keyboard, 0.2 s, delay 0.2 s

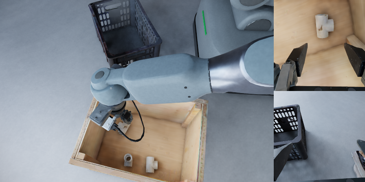R 70 464 1042, -80 57 -16, -21 -2 98, 101. L -77 714 238, 1 100 3, -84 -1 54, 60. Camera 862, -2 89 46, 100 2 0

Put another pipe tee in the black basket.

L> a2 f11 s1
